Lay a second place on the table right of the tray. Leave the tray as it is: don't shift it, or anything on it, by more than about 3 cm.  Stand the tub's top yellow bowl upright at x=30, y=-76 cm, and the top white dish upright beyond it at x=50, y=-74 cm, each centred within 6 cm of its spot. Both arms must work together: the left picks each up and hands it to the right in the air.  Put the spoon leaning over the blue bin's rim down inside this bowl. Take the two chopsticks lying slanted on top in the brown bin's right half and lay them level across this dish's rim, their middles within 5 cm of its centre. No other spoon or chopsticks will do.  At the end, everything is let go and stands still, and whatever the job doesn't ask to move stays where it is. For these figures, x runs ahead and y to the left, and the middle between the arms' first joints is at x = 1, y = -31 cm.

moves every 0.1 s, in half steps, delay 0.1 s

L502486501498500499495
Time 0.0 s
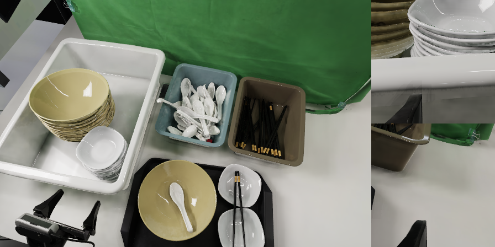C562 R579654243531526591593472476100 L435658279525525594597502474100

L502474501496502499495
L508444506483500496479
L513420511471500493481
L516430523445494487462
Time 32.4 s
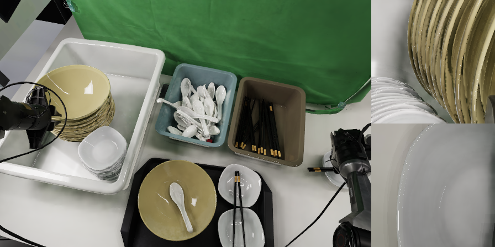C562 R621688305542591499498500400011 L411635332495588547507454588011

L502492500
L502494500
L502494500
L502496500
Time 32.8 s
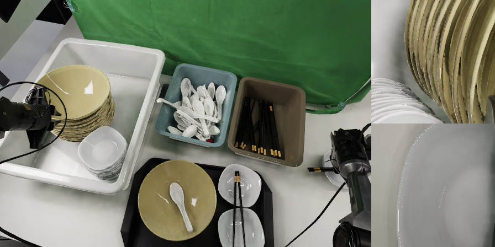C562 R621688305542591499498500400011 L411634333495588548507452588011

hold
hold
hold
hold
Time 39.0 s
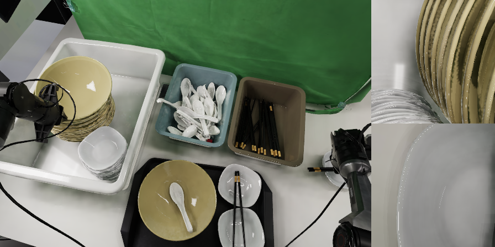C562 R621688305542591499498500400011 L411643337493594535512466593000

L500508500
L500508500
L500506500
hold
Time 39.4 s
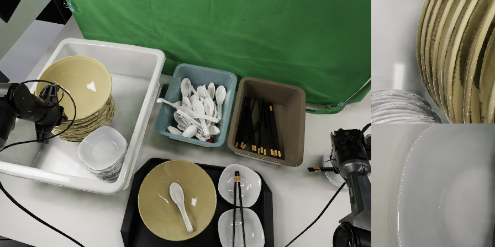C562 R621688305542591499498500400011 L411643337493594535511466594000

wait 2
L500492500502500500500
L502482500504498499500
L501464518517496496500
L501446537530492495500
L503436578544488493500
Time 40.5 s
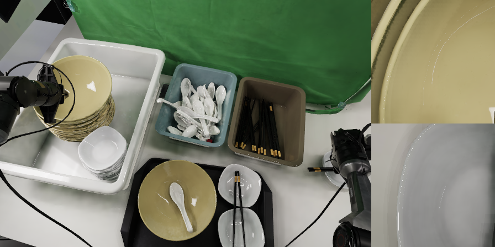C562 R621688305542591499498500400011 L411634355492581558501442581000

L508482653535488499500
L506484643531488500500
L505486633527490501500
L502494613519494501500
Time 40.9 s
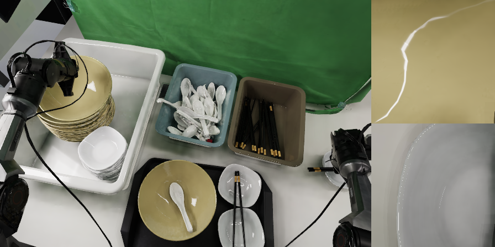C562 R621688305542591499498500400011 L413635379487571570496430571000

L502500598515496500500
L499500570509496502500
L500498548506498500500
L500496523
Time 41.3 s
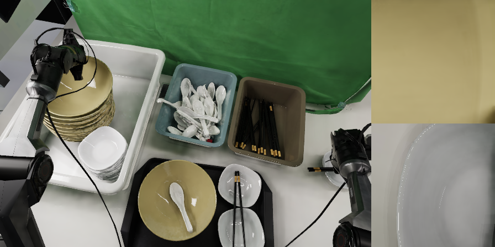C562 R621688305542591499498500400011 L413637394485565574494425565000

L498492509
L498488500
L498484499
L498484499
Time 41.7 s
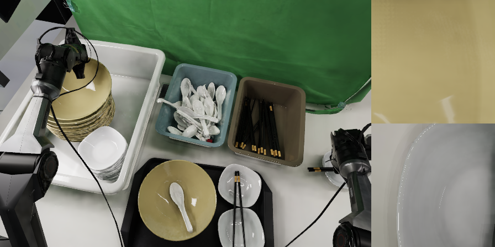C562 R621688305542591499498500400011 L413638396484565574494424565000

L498484499
L498486499
L500490500
L500492500
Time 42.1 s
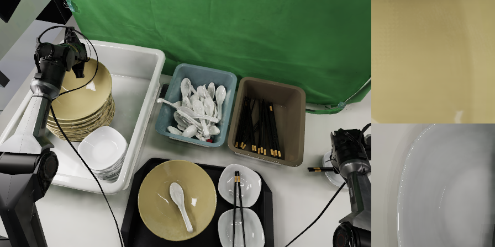C562 R621688305542591499498500400011 L413637396484565574494424565000

L500494500
hold
hold
hold
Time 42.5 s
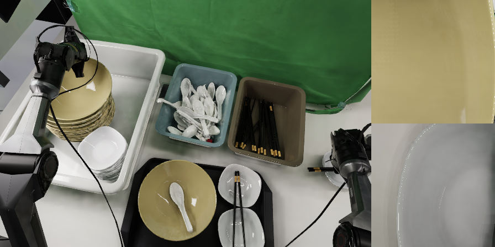C562 R621688305542591499498500400011 L413636396485565575494424565000

L500500492
L498502484
L495510481498500500500
L494516485498500499500
L490524486
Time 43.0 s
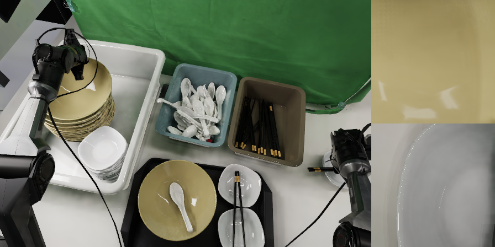C562 R621688305542591499498500400011 L413637394485566574495425566000

L488532485496498499500
L485536483494498500500
L485538481493498498500
L483538482493496498500
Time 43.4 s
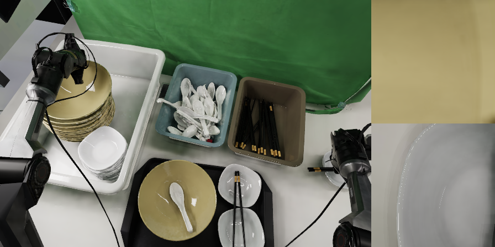C562 R621688305542591499498500400011 L412640392486566573495425566000

L483536484493496498500
L487526489
L492518492
L493514496
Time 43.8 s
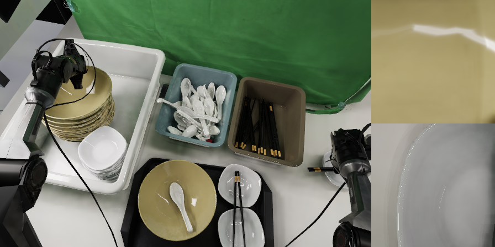C562 R621688305542591499498500400011 L411643390485568572495427568000

L493514496
L493512496
L493514496
L493512496
L495510497
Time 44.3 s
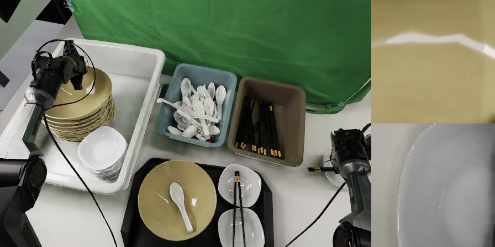C562 R621688305542591499498500400011 L411644389485568572494427568000

L496506499
L498506499
L500504498
L500504500
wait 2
L499506496
L500510494
L500512492
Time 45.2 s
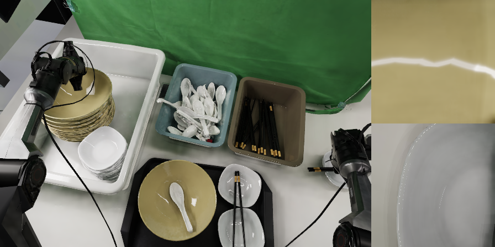C562 R621688305542591499498500400011 L410645389485568571493427568000

L500514492
L500514492
L499512494
L499498496
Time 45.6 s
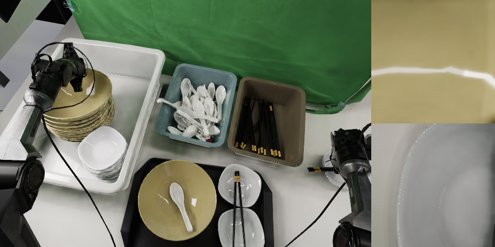C562 R621688305542591499498500400011 L410645389486568572493426567000

L500486498
L499454490496502501514
L502424485496504501505
L507408447494510501500
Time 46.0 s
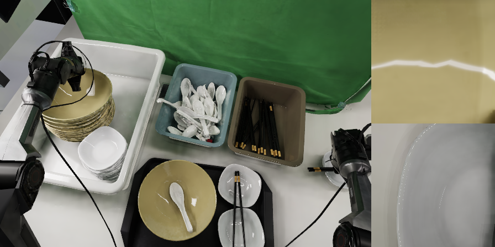C562 R621688305542591499498500400011 L410643387485570570493429570005

L512400408492514502500
L512408377488516503508
L512420363486518503508
L509448359484516502509
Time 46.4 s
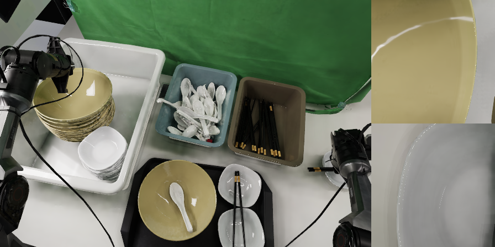C562 R621688305542591499498500400011 L411630372489575565497434575004

L509468359482514501506
L506488362482512501508
L507500364482510501506
L506506377484510500507
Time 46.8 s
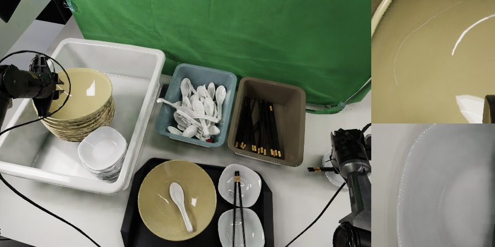C562 R621688305542591499498500400011 L412626349493583556502444583015

L504506387485508500505
L504502418490508501500
L505496445494506501500
L504492474
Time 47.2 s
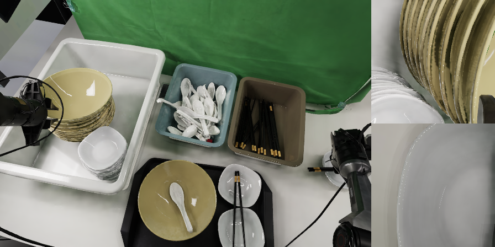C562 R621688305542591499498500400011 L412629331495588547504453588020

L504490491
L504490499
L502490501
L502490501
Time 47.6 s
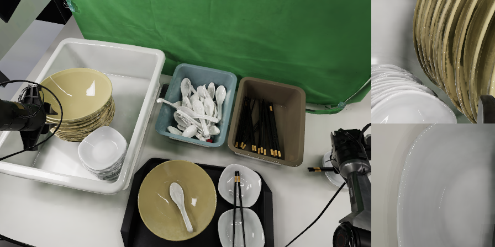C562 R621688305542591499498500400011 L412629329495589546505454589020

L502488501
L502490501
L503492503
L503494503
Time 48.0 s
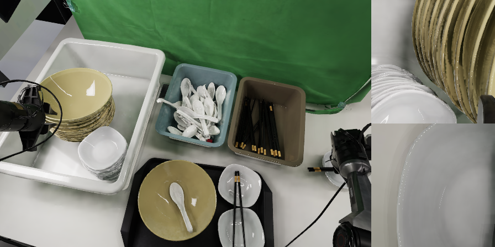C562 R621688305542591499498500400011 L413628328495588547506454588020

L501496504
L501496504
L500496502
L500496502
L499496502
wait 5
L501510506498500499500
L501520510494502500500
L500534516490502501500
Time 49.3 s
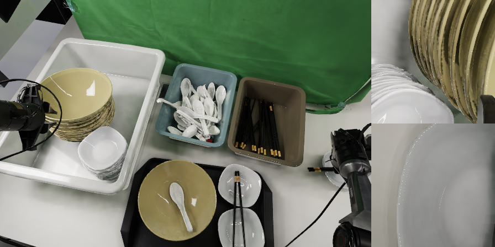C562 R621688305542591499498500400011 L413628329496588547506453588020

L499548521488502501500
L497550521490500501500
L497546519494500500500
L498544515
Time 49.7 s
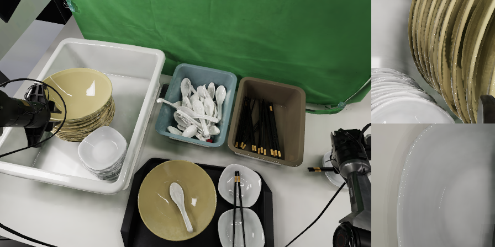C562 R621688305542591499498500400011 L413632332496589545507456589020

L499544513
L500534506
L499526502
L500520498
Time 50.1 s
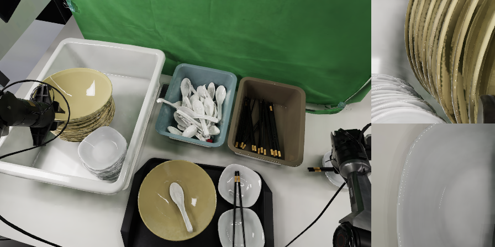C562 R621688305542591499498500400011 L413636334496589545507456589020

L500520498494500500500
L499520496494500500479
L499522494494500500479
L499516496496500501492
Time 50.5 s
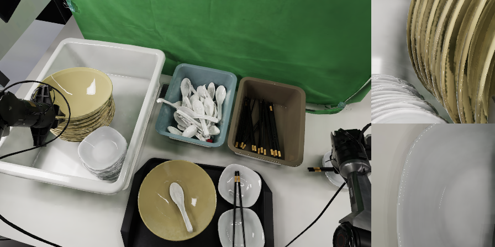C562 R621688305542591499498500400011 L413637334496590544507457590005

L500508498
L500508498
L498506499
L498506499
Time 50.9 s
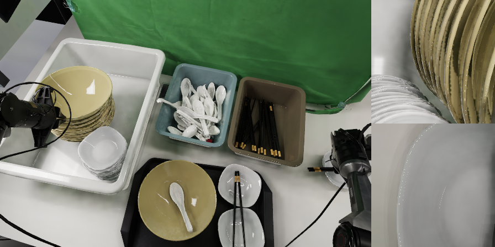C562 R621688305542591499498500400011 L413638334496590543507457590003

L498506499
L498506499
L500504498
L500504498
hold
L498504499
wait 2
L500492498
L500484500
L500464502502500500498
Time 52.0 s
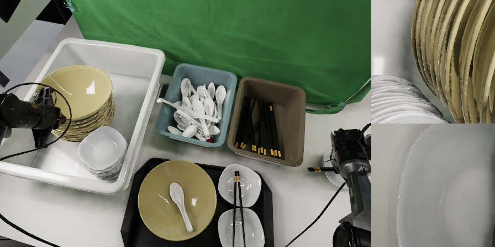C562 R621688305542591499498500400011 L413639334496590543507457590003

L501444504506500499498
L501438504510500499498
L501432510516500500498
L502440514518500499498
